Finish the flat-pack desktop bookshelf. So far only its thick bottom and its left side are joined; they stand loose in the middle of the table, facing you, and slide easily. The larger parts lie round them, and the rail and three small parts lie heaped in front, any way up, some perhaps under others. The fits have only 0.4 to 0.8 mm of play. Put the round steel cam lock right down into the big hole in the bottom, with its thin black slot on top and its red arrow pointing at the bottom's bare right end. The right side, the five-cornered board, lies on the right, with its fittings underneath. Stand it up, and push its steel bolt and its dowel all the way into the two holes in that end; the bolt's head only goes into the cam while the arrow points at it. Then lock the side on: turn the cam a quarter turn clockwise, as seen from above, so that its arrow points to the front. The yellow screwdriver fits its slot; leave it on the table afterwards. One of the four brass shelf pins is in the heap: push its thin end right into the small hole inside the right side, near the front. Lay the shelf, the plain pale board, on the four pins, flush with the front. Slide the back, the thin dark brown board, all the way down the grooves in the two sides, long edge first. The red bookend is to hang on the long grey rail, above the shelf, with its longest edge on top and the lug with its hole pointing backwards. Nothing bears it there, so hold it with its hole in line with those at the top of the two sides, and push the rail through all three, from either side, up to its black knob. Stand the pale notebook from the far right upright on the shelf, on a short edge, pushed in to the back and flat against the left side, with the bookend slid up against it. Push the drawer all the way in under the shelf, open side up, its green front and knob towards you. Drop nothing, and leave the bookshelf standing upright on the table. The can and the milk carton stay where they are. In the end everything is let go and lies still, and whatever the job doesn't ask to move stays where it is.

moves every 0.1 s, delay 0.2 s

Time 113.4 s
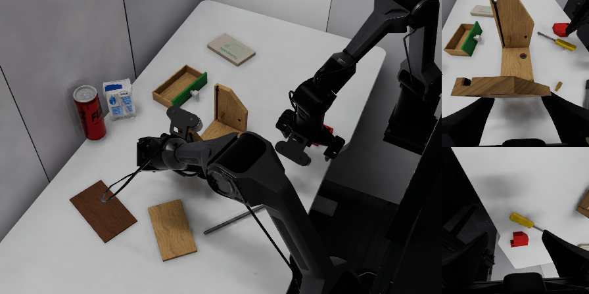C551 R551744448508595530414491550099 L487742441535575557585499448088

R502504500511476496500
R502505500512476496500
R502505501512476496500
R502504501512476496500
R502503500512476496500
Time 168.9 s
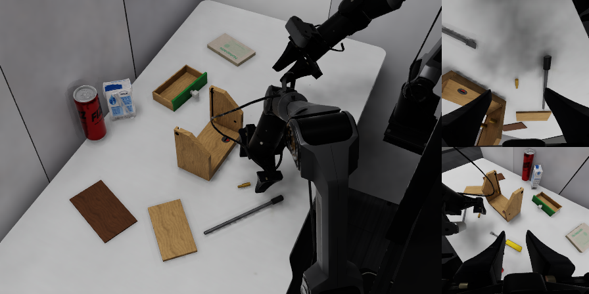C551 R533718482426563477471501596034 L518746430476597494529502404099

L498502500497502502500
L499502500498502502500
L499503500498502502500
L499502500
hold
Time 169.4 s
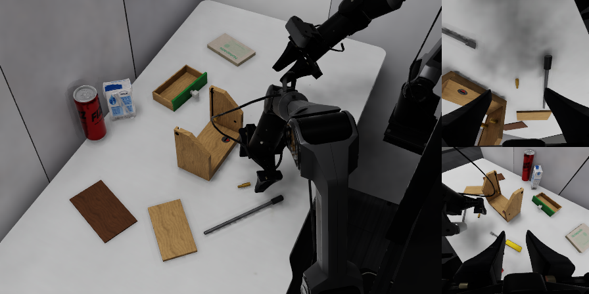C551 R533718482426563477471500596034 L518746430475597494528501404099

hold
hold
hold
L500500500500500500494
L500500500500500500494
L500500500500500500488
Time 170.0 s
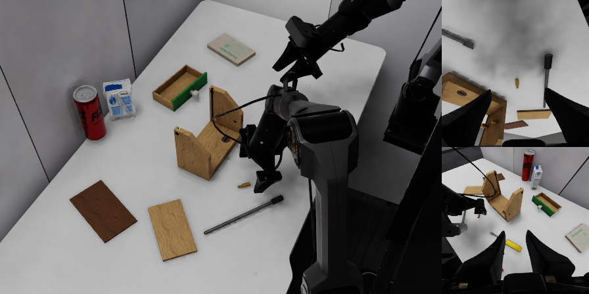C551 R533718482426563477471500596034 L518746430474596493527500404097

L500500500500500500488
L500500500500500500488
L500500500500500500488
L500500500500500500488
L500500500500500500488
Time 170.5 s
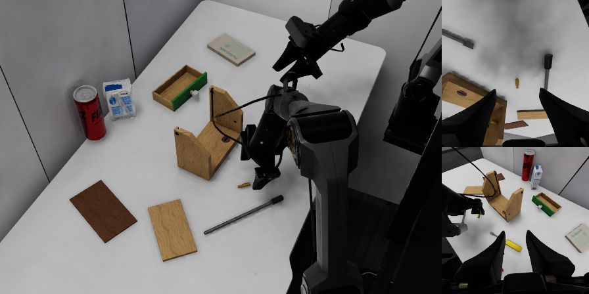C551 R533718482426563477471500596034 L518746430474596493527500404073

L500500500500500500488
L500500500500500500488
L500500500500500500488
L500500500500500500488
L500500500500500500488
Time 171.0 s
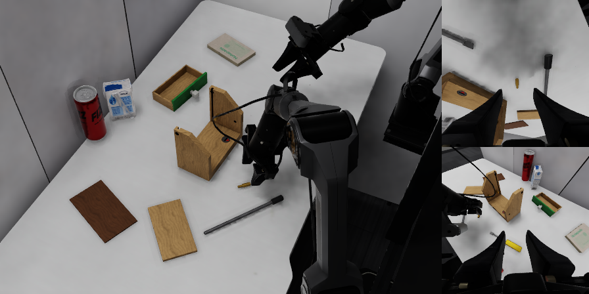C551 R533718482426563477471500596034 L518746430474596493527500404052

L500500500500500500488
L500500500500500500488
L500500500500500500488
L500500500500500500489
L500500500500500500493
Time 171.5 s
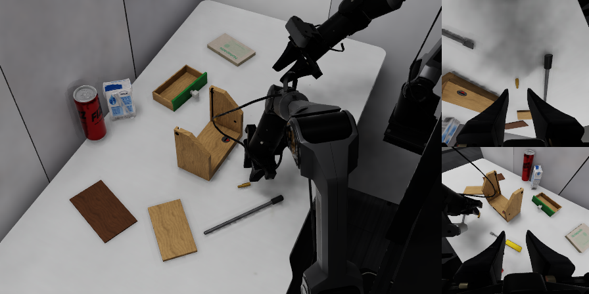C551 R533718482426563477471500596034 L518746430474596493527500404030

hold
hold
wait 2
L497509499500499498500
L495516499500499497500
L494518499501499496500
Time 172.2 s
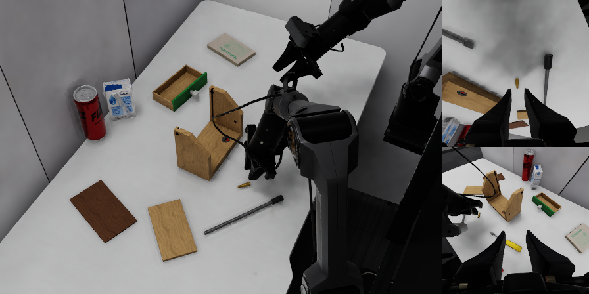C551 R533718482426563477471500596034 L517747430474596492527500404023

L495517500501499496500
L498516500501499497500
L499514500
L499513500
L499510499
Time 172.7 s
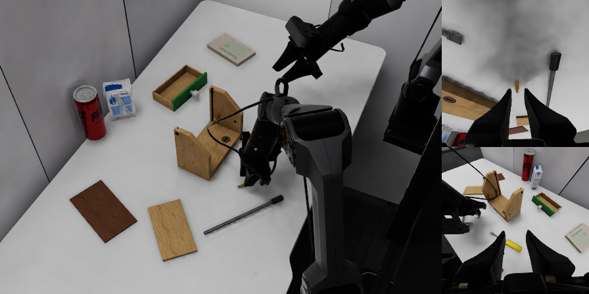C551 R533718482426563477471500596034 L515753430477597491528498404023

L499509499
L498510499
L498510499
L498508498
L499505498
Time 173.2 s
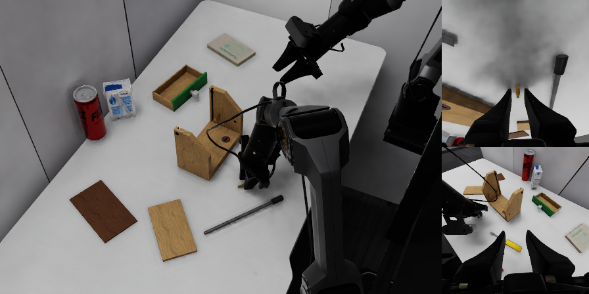C551 R533718482426563477471500596034 L515756430477597491528498404023

L499504499
L499504499
L499503499
L499503499
L499503499
L500503499
L500503499
L501503499
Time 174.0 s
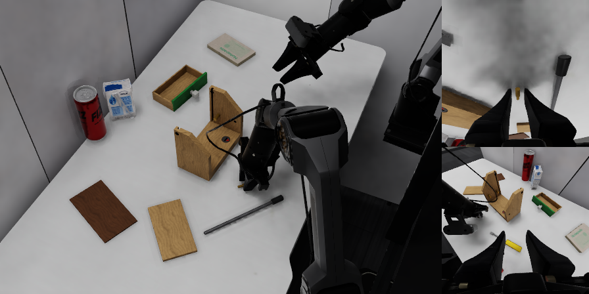C551 R533718482426563477471500596034 L515756430478597492528498404023

L501503500
L501503499
L500503499
L500503499
L500503499
L501503500
L501501500
L501500499
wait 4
L500500499500500499492
L500500499500500499492
L500500498499500500488
L501500498499500500489
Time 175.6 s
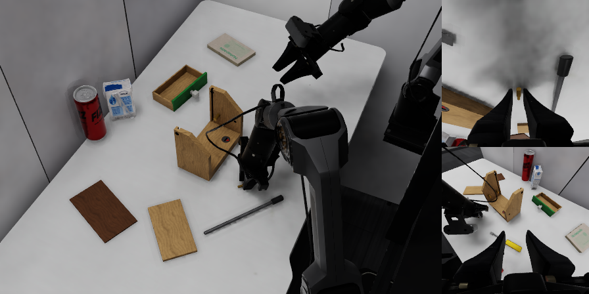C551 R533718482426563477471500596034 L515756430478597493529500404016

L501500498499500500492
L501500498499500500494
L501500498499500500495
L501500498499500500495
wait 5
L502496500500503500493
L502492502500505500493
L503492505500512500493
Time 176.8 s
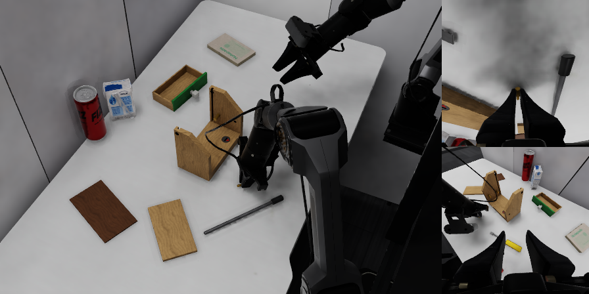C551 R533718482426563477471500596034 L514756430478597493529500404008

L504492510501518500493
L505491515503522500493
L505491518504523501493
L504490521506524501493
L504490523507524501493
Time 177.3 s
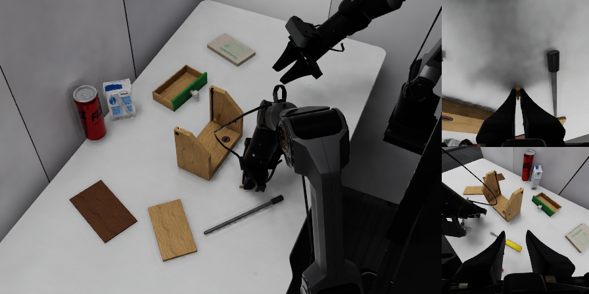C551 R533718482426563477471500596034 L517756429478597493504494400008

L504490523507524501493
L504491523506524501493
L504492522506524501493
L504493522506524501493
L502492519506517501493
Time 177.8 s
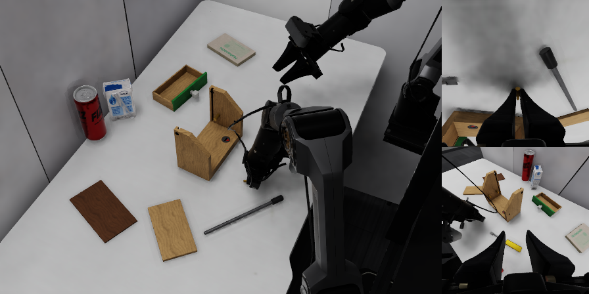C551 R533718482426563477471500596034 L518756432478598500476495403008

L503493519506517500493
L504494520506518500493
L504494518506515500493
L502496516506511500493
L502499515506508500493
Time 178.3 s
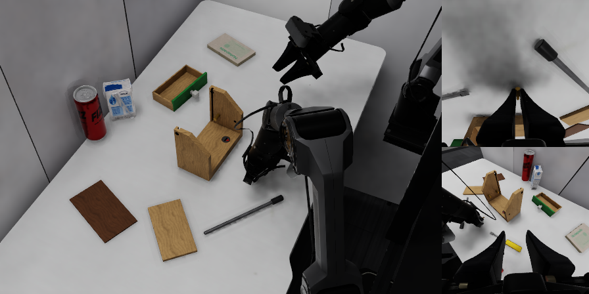C551 R533718482426563477471500596034 L519756435479598506453495412008

L502499514505505500493
L501499513505503500493
L501499512505501500493
L501499512505501500493
L501499512505501500493
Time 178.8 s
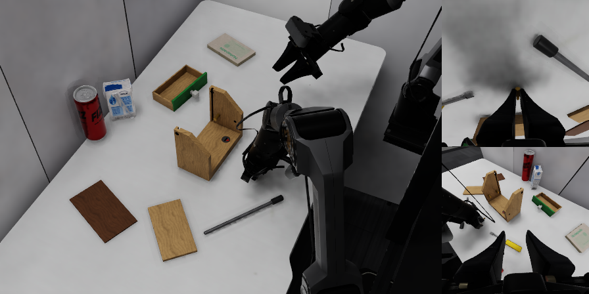C551 R533718482426563477471500596034 L519756436480598508448496414008

L501499512505501500493
L501499510504501500493
L501499506
L501499505
L500499505
L500499503
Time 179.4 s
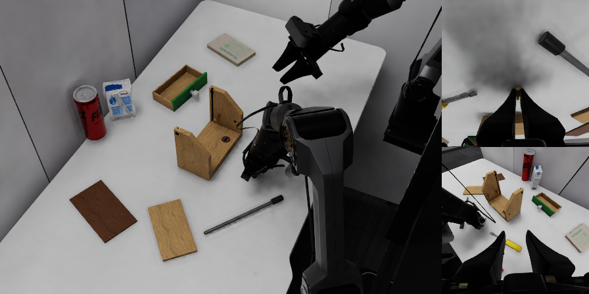C551 R533718482426563477471500596034 L520756438480597511448499415008

hold
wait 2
L500499501500500500516
L500499500500500500516
L500499500500500500511
hold
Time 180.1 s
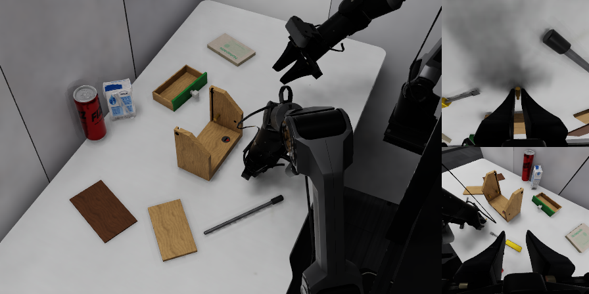C551 R533718482426563477471500596034 L520756439480597512447500415021

hold
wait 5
R498503494505493500488 L499499500500500500540
R497507488509486499488 L499499500500500500540
R496509484513481499494 L501488498500499500540
R494509483515478499500 L503476497500498499540
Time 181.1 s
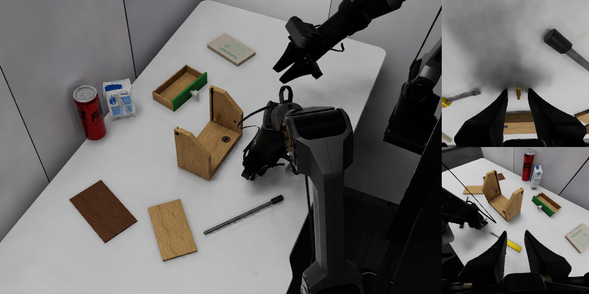C551 R533719481427564476467498594023 L520756439480597513447500415056

R494509482515478499500 L498465492502493498530
R494509482515478499500 L493459489504488496513
R495510482515478498500 L486462485506483494500
R494510483516478499500 L482468479505480492500
R494509484516478499500 L481475475504478490500
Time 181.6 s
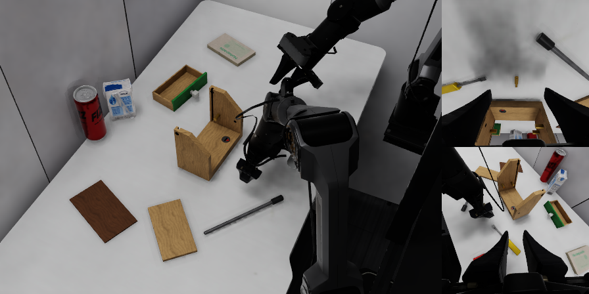C551 R532723474437571468441483579023 L518744437481597515456506411099

R494509485516479499500 L482479474503477489500
R494509486516479499500 L485482476503477489500
R494510486516479499500 L486485476503478489500
R494510485515479499500 L488487477503478488500
R494510484515479499500 L488488478503478488500
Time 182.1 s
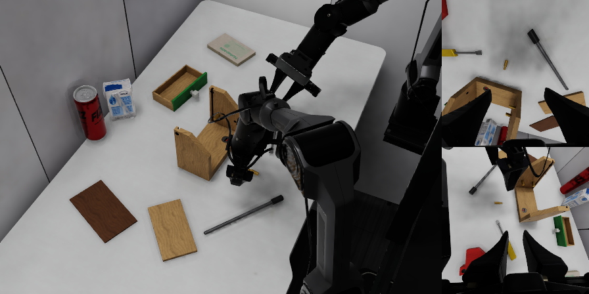C551 R530727467449579466420470552023 L510736429489598516486515402099

R494509484515479499500 L489489480503478487500
R494509484515479499500 L490490482503478487500
R494509484515479499500 L491491483504478487500
R495510484515480498500 L492491485504478487500
R496510484515479498500 L492492487505479486500
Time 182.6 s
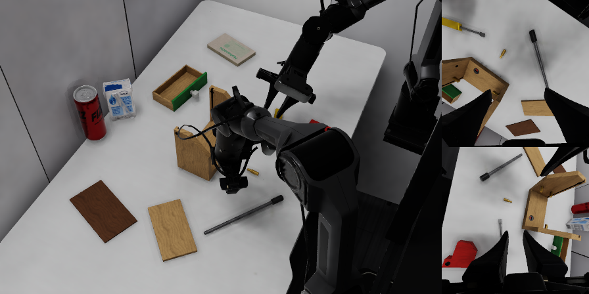C551 R528731460459586469409464520023 L504732421499598519518519404099

R496510484515479498500 L492492489505479486500
R496510484515479498500 L492492492505480485500
R496509484514479498500 L492491494505480485500
R496509484515479498500 L490491497506480485500
R496509484515479498500 L488492500507481485500
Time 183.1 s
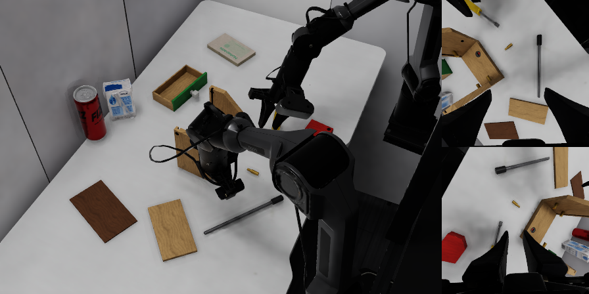C551 R526735453469592477407465486023 L499730417510596526548519414099

R496510484515479498500 L486494503507481484500
R496510485515479498500 L485495505508481484500
R496510486515479498500 L483495509508482483500
R496509486516479499500 L482496512509483483500
R496509486516479499500 L479500520510484482500
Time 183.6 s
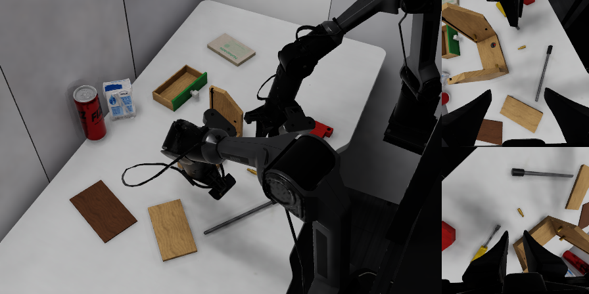C551 R525740446477596487415474454023 L492727418519590539572515432099

R495509486516479499500 L476503525510485481500
R496507488514482499500 L481508529509490484500
R496505491511485499500 L488509527507494487500
R497503494508489499500 L494509524505497490500
R497502496507491500500 L497507520504498492500
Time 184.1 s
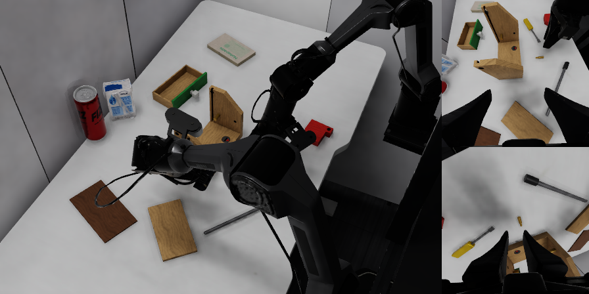C551 R523743440481598500431486429023 L483731428529579554585505448099

R498502497506492500500 L499505518503499493500
R498502497505493500500 L500503515503500494500
R498501498504495500500 L501501512503500495500
R498501496505493500500 L502499508502500496500
R497502494507491500500 L503497505502500497500
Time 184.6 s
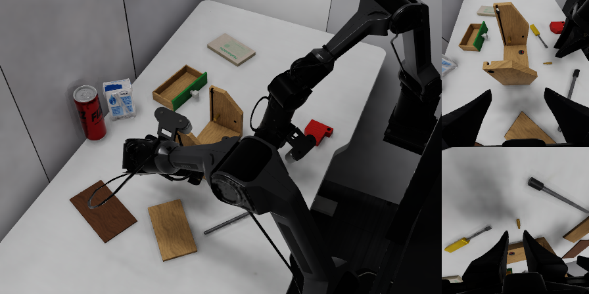C551 R523745439481598503436490424023 L481734433532576556586501449099

R497503493508489499500 L503497504
R497504493509489499500 L504497503
R497503496507491500500 L503497503
R498501498505494500500 L503497502
R498499500503496500500 L503498502
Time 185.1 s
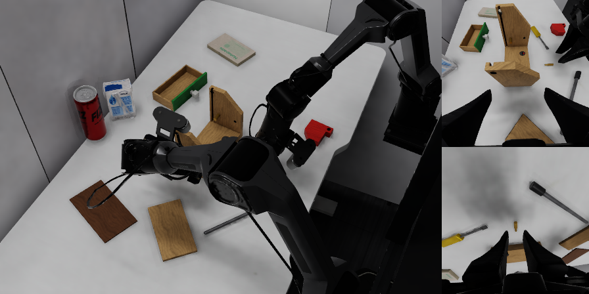C551 R522746437482598508445497417023 L481734433533575557586501449099

R499499500502498500500 L502498502
hold
hold
hold
hold
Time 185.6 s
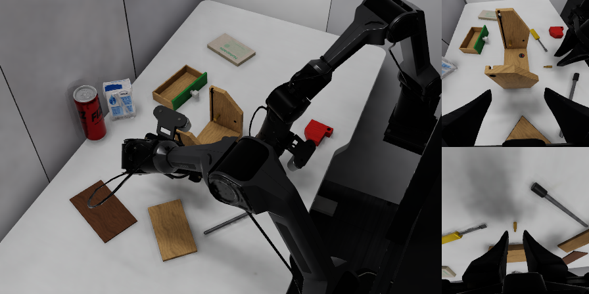C551 R522746437482598509447498415023 L482734434534574557586500449099

hold
hold
hold
R498509501 L502507504
R497516502 L504512508
R496518502 L505514509
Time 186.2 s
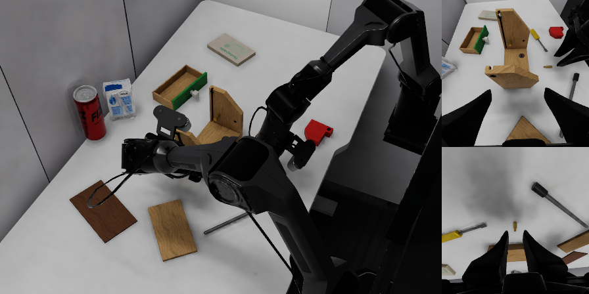C551 R522747437482598510448499415023 L482734434534574557586500449099

R496517502 L503514509
R496515502 L502512507
R497513503 L502511506
R497512503 L501510505
R498509503 L500509503
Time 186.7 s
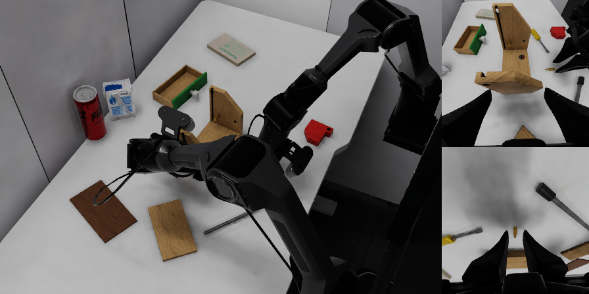C551 R521753437482598511449500414023 L484738438535574557586499449099

R498509503 L500509502
R498510503 L501509503
R498510503 L501509503
R498508502 L501507502
R499505502 L500505500
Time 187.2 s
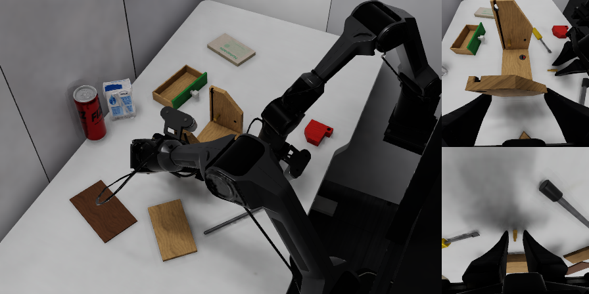C551 R521756437482598511449500414023 L485740440535574557586499449099

R499503502 L499504499
R499503502 L499504499
R499503502 L498504499
R499504502 L499504499
R499503502 L499503499
R501503502
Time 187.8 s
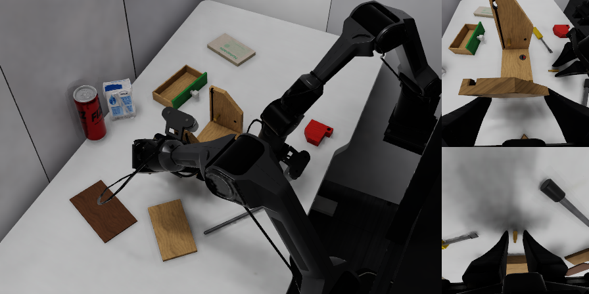C551 R520756437482598510448499414023 L485742440535574557586499449099

R502503502
R502503502
R502503501
R501502501
R501502501
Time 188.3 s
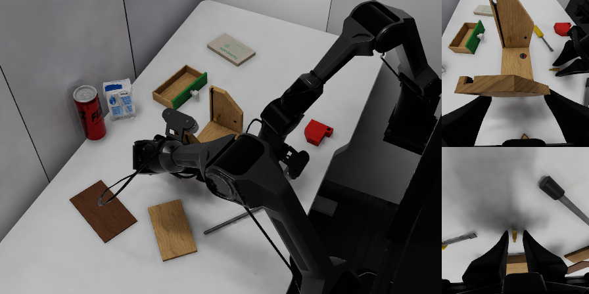C551 R520756437481598510448498415023 L485742440534574557586500449099

R501502501
R501502501
R501502501
R501501501
R501499501
R501499501
R501499501
R501499501
R501499501
hold
R500499501500501501492 L500500500500500500492
R500499500500501501492 L500500500500500500492
R500499499500500501488 L500500500500500500485
R501499499500500500490 L500500500500500500488
R501499499500499500493 L500500500500500500493
R500499499500499500494 L500500500500500500493
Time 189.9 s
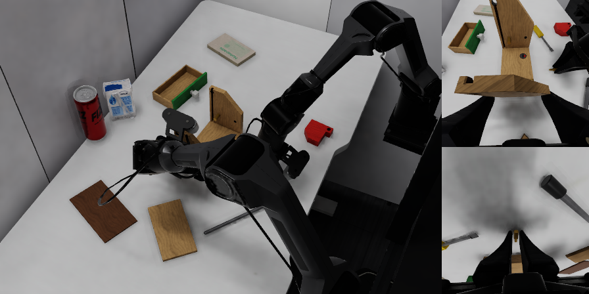C551 R520756438481598510447499415008 L485742440534574557586500449088

R500499499500500500495 L500500500500500500493
R501499499500500500495
R500499499
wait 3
R499495500
R499491500
R499492500
R499492500
R498492499
R498492499
R497492498
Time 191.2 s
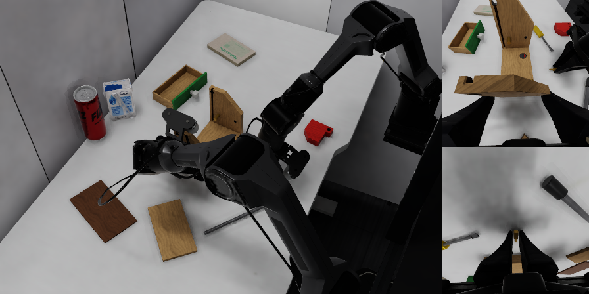C551 R520756438482598511447499415008 L485742440534574557586500449088

R497493498
R497493499
R497494498
R498496498
R499499499
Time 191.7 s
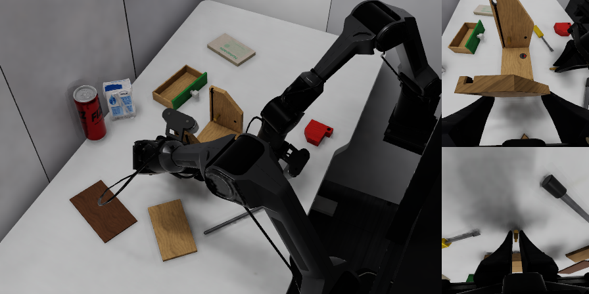C551 R520754438481598511448499415008 L485742440534574557586500449088

hold
hold
R501490499
R501480499
R504481502497506502493
R507486505495513505493
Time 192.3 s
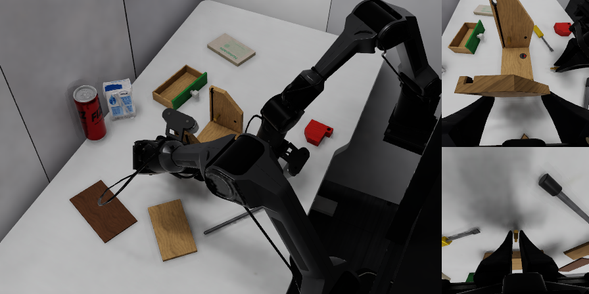C551 R520752438481598510447499415008 L485742440534574557586500449088

R510494507493519506493
R510499508492522507493
R505499507492522508493
R502498508492522509493
R499498508492522509493
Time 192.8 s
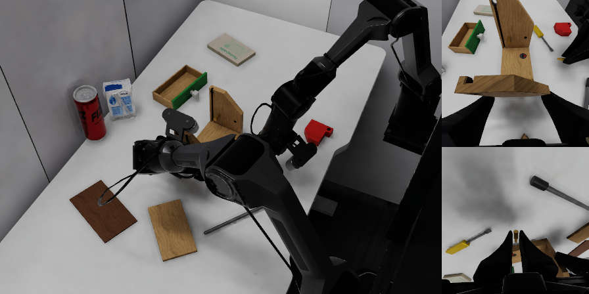C551 R524747440477597507429488430008 L485742440534574557586500449088

R497498508492522510493
R495499508491522510493
R494499509491522509493
R491498509491522509493
R490497509491522509493
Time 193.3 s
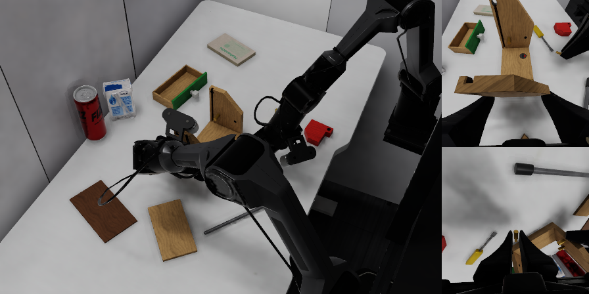C551 R523746443467594506413473458008 L485742440534574557586500449088

R488497509491522509493
R487498509491522509493
R484497510491522509493
R483497510491521509493
R481497512491521509493
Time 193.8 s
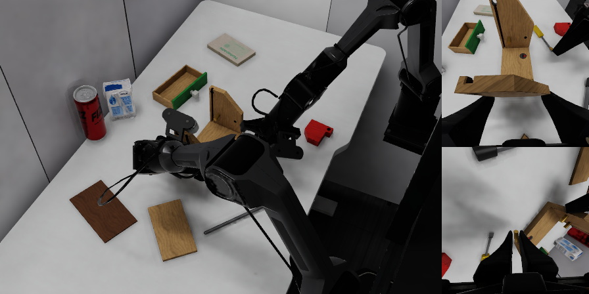C551 R519744448459591508409460491008 L485742440534574557586500449088

R479497512491521509493
R478496513492521509493
R478497513492519508493
R482498510494514507493
R485499509495510505493
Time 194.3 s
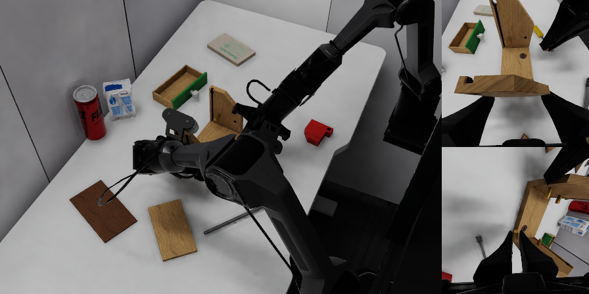C551 R511742454452587513417450523008 L485742440534574557586500449088

R488500507496508504493
R489500506497506504493
R490500505497505503493
R490500504497505503493
R490501504497504503493
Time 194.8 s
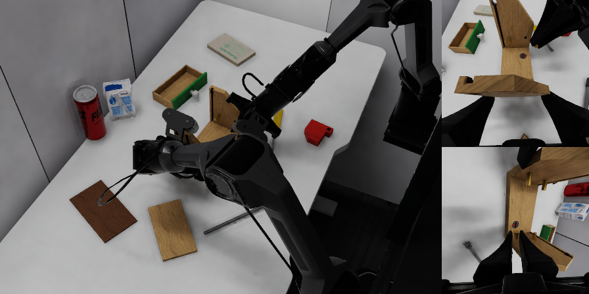C551 R507740458449585516423447537008 L485742440534574557586500449088

R491501504497505503493
R492502503498503502493
R494502500
R496503499
R497503499
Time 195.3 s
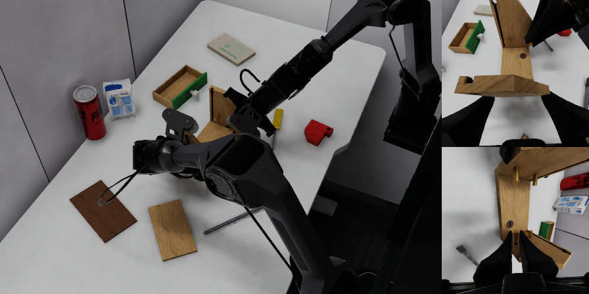C551 R505739460448584517427446543008 L485742440534574557586500449088

R497503499
R497503499
R497502498
R498501498
hold
hold
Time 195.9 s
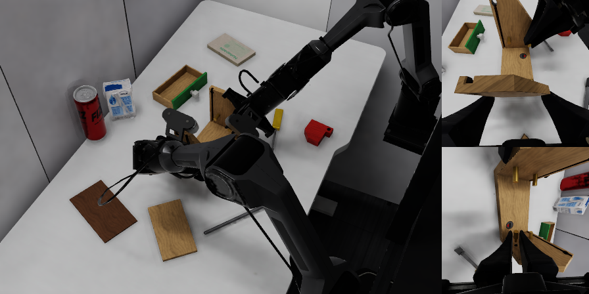C551 R505740460448584516427446543008 L485742440534574557586500449088

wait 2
R502501503
R504501506
R506502508
R507502507
R505499506
